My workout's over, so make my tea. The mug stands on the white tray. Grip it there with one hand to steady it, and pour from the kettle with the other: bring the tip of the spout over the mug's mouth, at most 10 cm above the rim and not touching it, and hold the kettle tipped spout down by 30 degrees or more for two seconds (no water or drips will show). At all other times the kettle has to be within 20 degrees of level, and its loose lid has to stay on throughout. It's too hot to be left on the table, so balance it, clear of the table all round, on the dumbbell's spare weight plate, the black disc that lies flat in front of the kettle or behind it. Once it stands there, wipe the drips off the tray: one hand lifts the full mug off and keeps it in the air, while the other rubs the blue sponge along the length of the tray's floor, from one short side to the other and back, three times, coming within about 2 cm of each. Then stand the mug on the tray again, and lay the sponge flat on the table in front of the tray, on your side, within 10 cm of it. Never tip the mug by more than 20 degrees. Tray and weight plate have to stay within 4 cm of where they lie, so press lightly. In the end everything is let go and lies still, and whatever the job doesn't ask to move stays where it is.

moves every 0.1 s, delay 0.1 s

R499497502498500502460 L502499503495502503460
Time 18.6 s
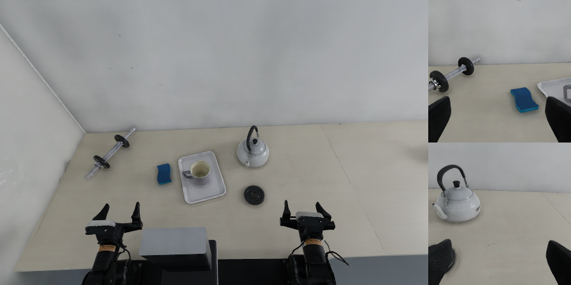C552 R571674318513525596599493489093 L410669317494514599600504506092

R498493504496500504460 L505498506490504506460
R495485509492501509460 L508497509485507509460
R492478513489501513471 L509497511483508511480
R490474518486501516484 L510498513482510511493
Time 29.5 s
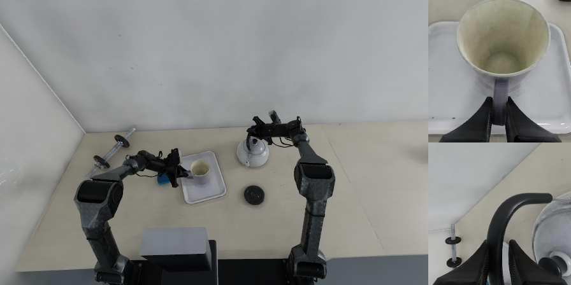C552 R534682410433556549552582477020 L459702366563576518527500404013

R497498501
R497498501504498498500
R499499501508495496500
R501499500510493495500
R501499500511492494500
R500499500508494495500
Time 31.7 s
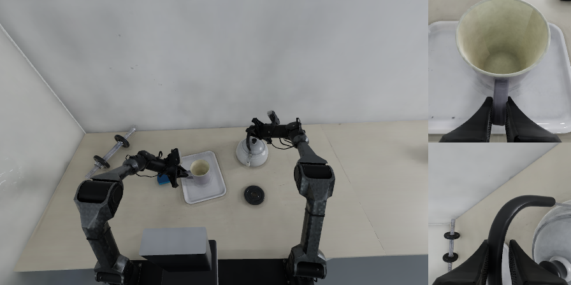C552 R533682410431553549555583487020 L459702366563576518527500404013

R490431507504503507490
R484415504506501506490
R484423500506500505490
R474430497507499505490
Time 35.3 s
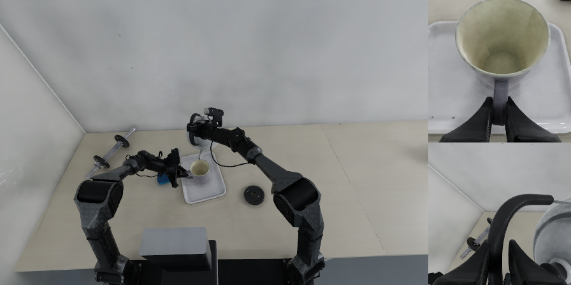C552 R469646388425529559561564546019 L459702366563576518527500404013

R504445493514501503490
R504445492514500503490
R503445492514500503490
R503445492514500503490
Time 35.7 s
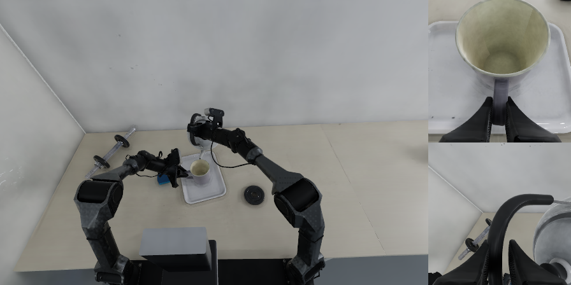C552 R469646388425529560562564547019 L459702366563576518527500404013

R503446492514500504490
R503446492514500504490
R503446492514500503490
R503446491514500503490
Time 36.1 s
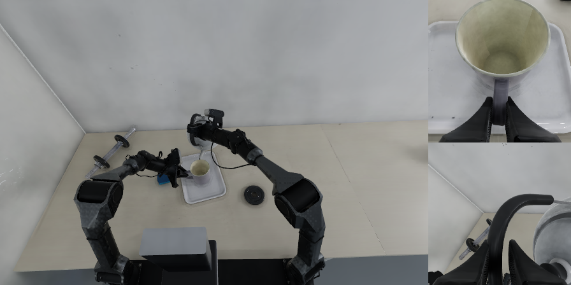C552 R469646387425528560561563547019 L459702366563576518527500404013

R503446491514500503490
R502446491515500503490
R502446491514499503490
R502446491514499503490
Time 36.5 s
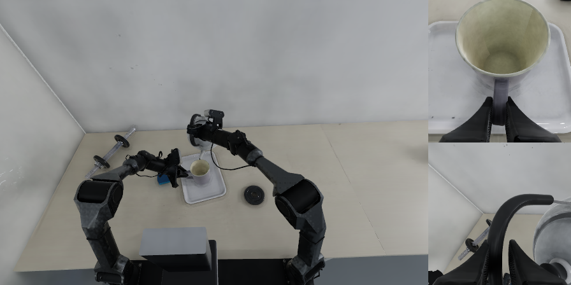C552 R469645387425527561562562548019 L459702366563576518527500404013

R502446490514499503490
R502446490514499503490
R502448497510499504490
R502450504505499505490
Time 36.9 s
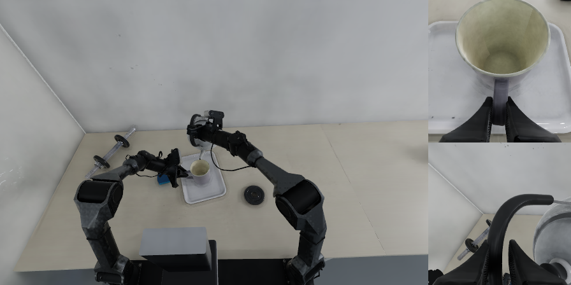C552 R469645387425527561561563547019 L459702366563576518527500404013

R502453512498499507490
R504458519494498507490
R507462523491499507490
R508464526490500507490
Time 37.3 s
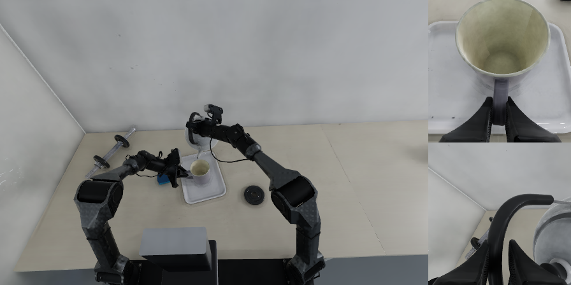C552 R468646392423533554558572538019 L459702366563576518527500404012

R509462527490501508490
R510460528490502509490
R519458523490503509490
R527457518490505509490
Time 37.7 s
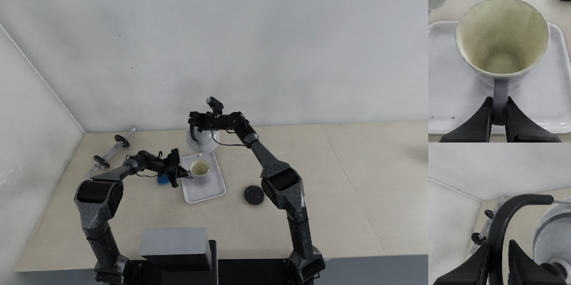C552 R469652401422544544556580521019 L459702366563576518527500404012

R538457508493506508490
R545456500496507508490
R546455496499507508490
R543454490501507509490
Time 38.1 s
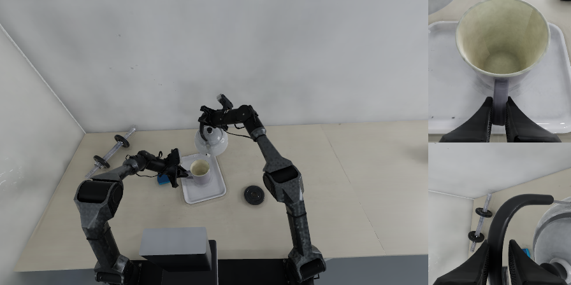C552 R483656403424552540557582503019 L459702366563576518527500404012

R540455484502506509490
R536456481503506509490
R532461477504506508490
R529465473505507507490
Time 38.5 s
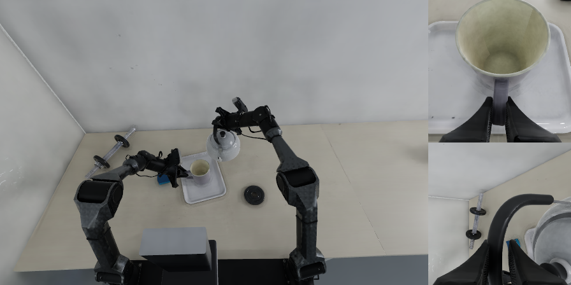C552 R496657397425553539556583495019 L459702366563576518527500404012

R527468472505507507490
R525471472506508507490
R524473472506508507490
R522475472506508506490
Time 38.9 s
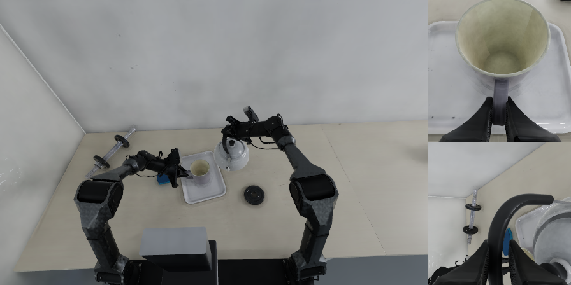C552 R505660386426553542555583491019 L459702366563576518527500404012

R522476472506508506490
R522478471506508506490
R522480472505508506490
R521482472505507505490
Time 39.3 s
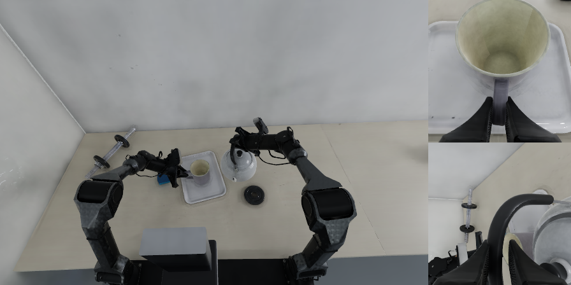C552 R513663375429553546554583488019 L459702366563576518527500404012

R521484472505507505490
R521485472505507505490
R520486472504507505490
R520488472504506505490
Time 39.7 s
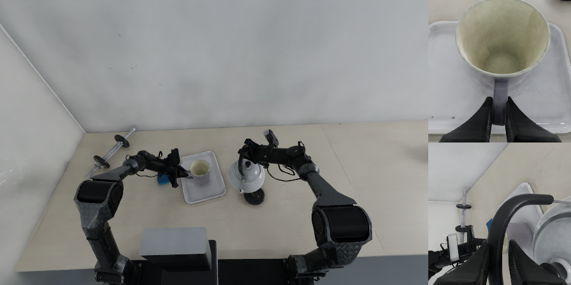C552 R523668363432554550553583484019 L459702366563576518527500404012

R519488474504506505490
R515489479504505505490
R509490482504503506490
R503491489504501506490
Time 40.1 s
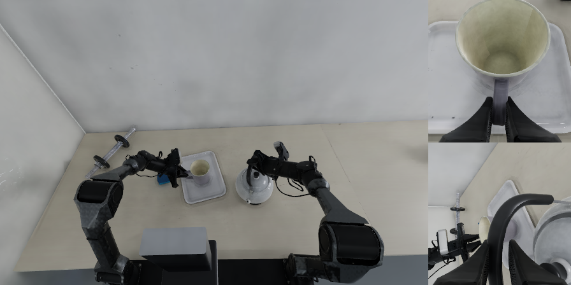C552 R529672356435554553553582481019 L459702366563576518527500404012

R499492495504500506490
R496492499504500506490
R495493502504500506490
R496496502502500505490
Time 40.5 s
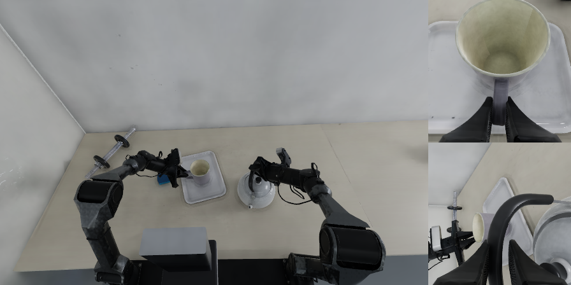C552 R530675353435554554553583482019 L459702366563576518527500404012

R497497502501501504490
R498496502500501504490
R498493503500501504490
R498492502500500504490
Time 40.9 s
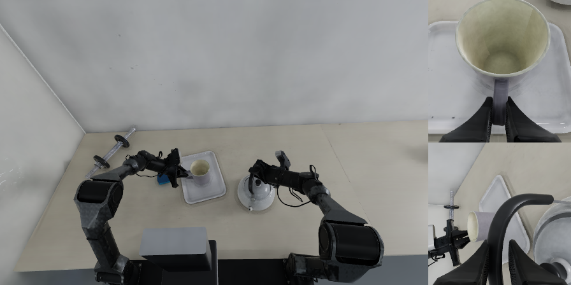C552 R530679353435555553554582481019 L459702366563576518527500404012

R498495501500500503490
R499498500499500502490
R499500500
R500501499
R499500499
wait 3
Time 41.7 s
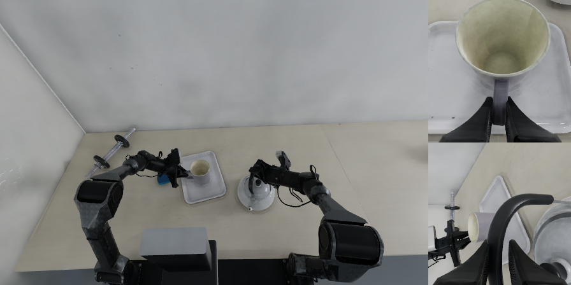C552 R531679353435554553553582481019 L459702366563576518527500404012

R499500499499500501519 L500500500500500500533
R499500499499499501519 L500500500499500500533
R498500499498500501512 L500500500499500499519
hold
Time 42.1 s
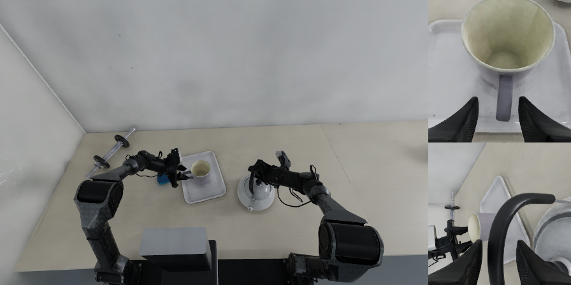C552 R530678353435554553553583481037 L458703366562576518527501404044

L502499499
L503499499
L503499499
L503499499
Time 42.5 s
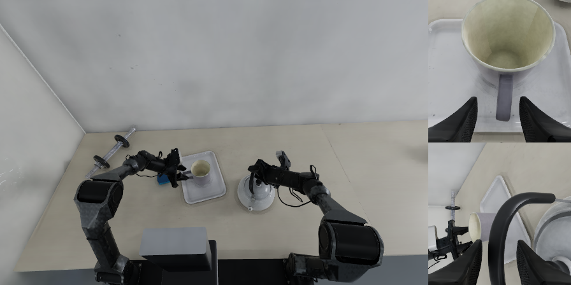C552 R530678353435554553552583480037 L458703366562576518527501404044

L502499499
R506497496 L498493497
R511492493 L493487496
R518481487501498498500 L482479493498499501537
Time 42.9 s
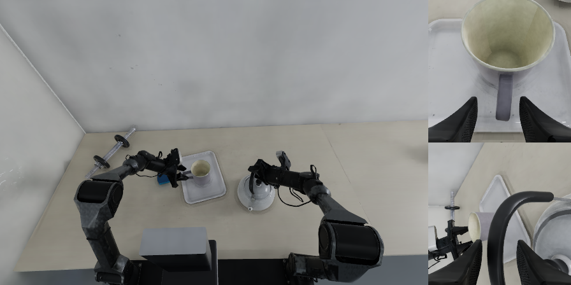C552 R532677352435555552553582479037 L457702366562576518528500404052

R523472483501496496500 L473471491497497502537
R512469487500491491500 L474481492493492505522
R498471493499486487500 L478494494490487506500
R488476500499484484500 L483505497488483508500
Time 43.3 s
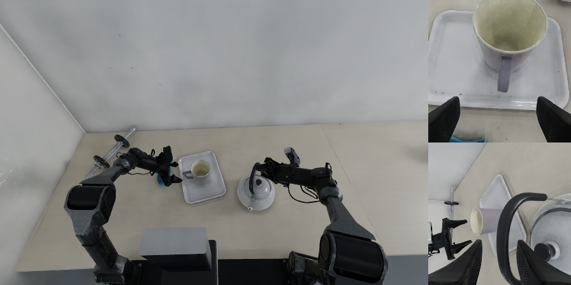C552 R537669349436560548561578484037 L449697364557580517535495407081

R483479502500482484500 L485508499488482508500
R481486504500482484500 L485509502489480509500
R480493506500482484500 L487509503490480509500
R479500507501483484500 L487508505492479508500
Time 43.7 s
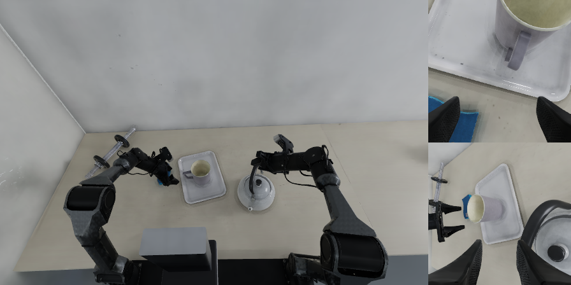C552 R529661352440572535577563503037 L443702362544589515558485420081

R479503509503483484500 L487508506493479508500
R477507510504482484500 L486508509495478508500
R476509511505482484500 L487508509495478508500
R474513511507482485500 L487507510496478508500
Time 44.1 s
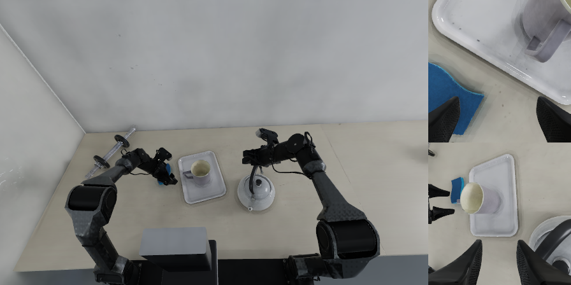C552 R522662354446579527584550521037 L439705363533593517575485435081

R473515511508483486500 L487506511497477508500
R471518513510483486540 L487505513499477507500
R469519516512483487540 L487504514500476507500
R468521516513483488540 L489502515502477506500
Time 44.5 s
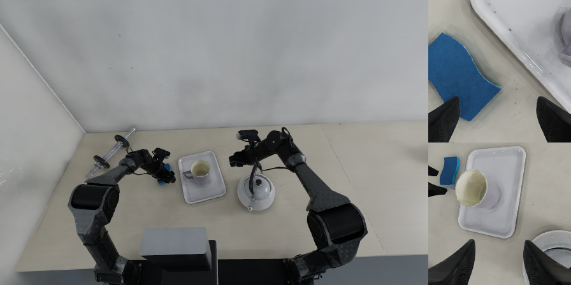C552 R511669357454586523583533545077 L433708365518596520592491461081

R467523515513483489529 L490501516503477505500
R476517512510488492516 L494499513504484503500
R476519510510489494505 L495498513504486502500
R473522510511489495500 L496498514505486502500
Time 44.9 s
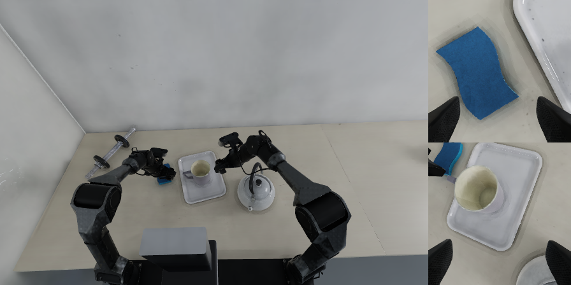C552 R503675359458587524578521559099 L430708367510597524597496478081

R472524510511489495500 L496498513504485502500
R473525507510489495500 L496498514505486502500
R478524505508490495500 L497497513505488501500
R482521505507492496500 L498497513505490501500
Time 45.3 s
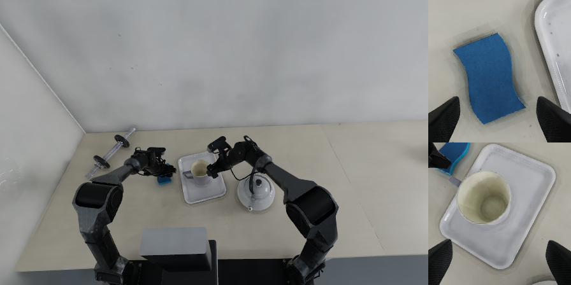C552 R494682361459587528571512570099 L428708369503596528600499494081

R485517505507493497500 L499497511504492500500
R487514504506495497500 L500497510504493500500
R490512503505496498500 L501496509504495500500
R492510503504497498500 L501496509504496501500
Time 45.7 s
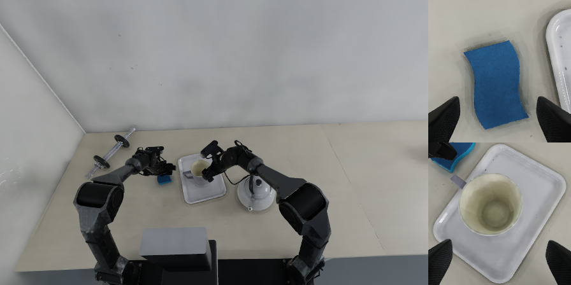C552 R489687361460587529566505575099 L427708371500595531600499504081

R494509503503497499500 L501497509503496501500
R494509503503497499500 L501497509503495500500
R493508503504497499500 L501497509504495500500
R493507503504497499500 L500496509504495500500
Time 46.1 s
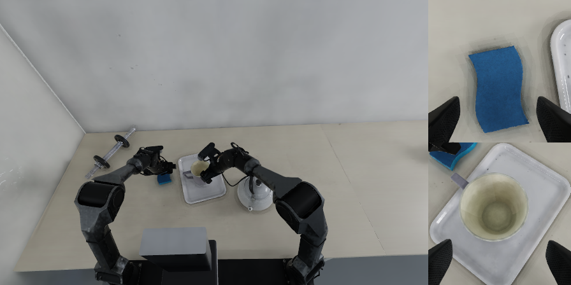C552 R487689361460587530564503577099 L427708372497595532600500510081

R494506502503498499500 L501497508503497500500
R497504502 L502497506
R499502502 L502497506
R499501503 L502497506
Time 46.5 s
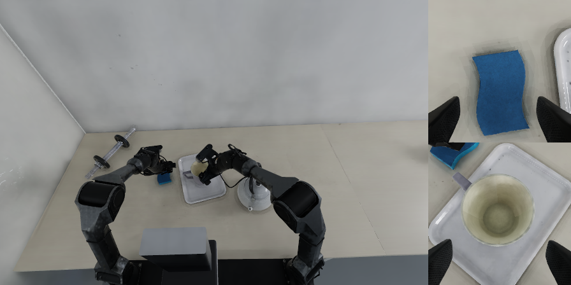C552 R486690361460587530563502578099 L426708373496594533599500513081

R499501503 L502497505
R499501503 L502497505
R499501503 L502497505
R499500503 L502497505
R499500502 L502497505
L502497505
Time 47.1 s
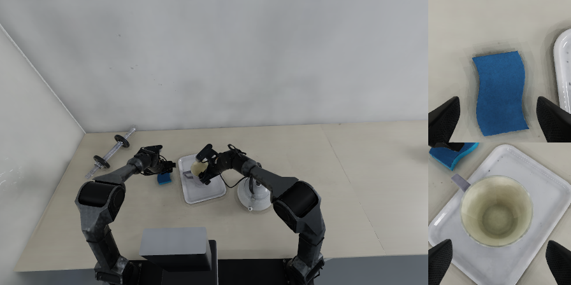C552 R486690362460586531563501578099 L426708373496594533599500513081

L502498504
L502499502
hold
hold
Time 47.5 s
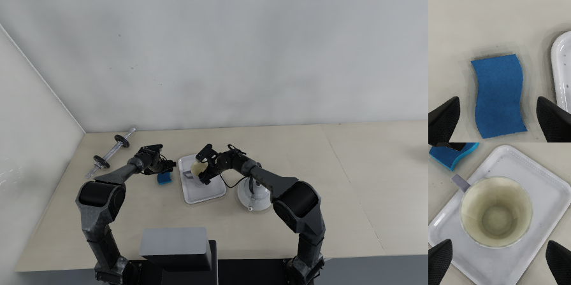C552 R485690362460586531563501578099 L427708374496594534599500512081

hold
hold
R495498503500502500500 L500501499
R489494506500504500500 L501502497
R483499510500505501500 L501507494
